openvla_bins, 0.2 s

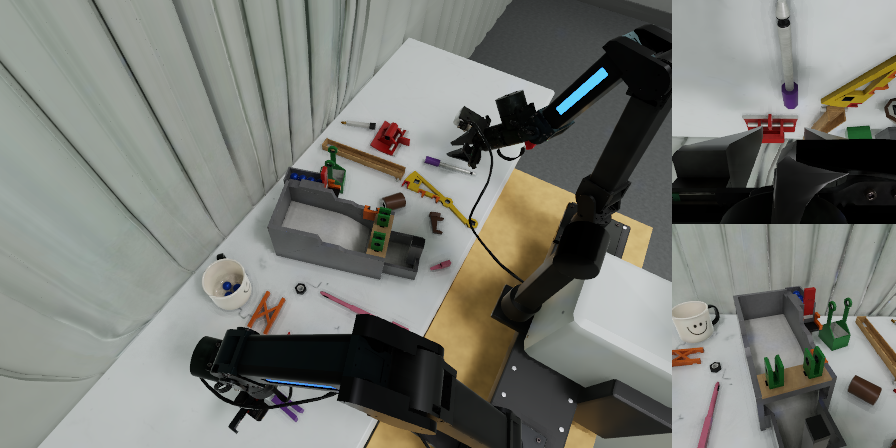R 313 -199 1051, -66 10 74, -42 77 -47, 41. L -122 321 755, 4 55 83, -54 71 -45, 32. Camera 874, -1 -52 -86

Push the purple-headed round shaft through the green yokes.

130 138 137 127 124 123 122 131 109 90 138 94 133 99
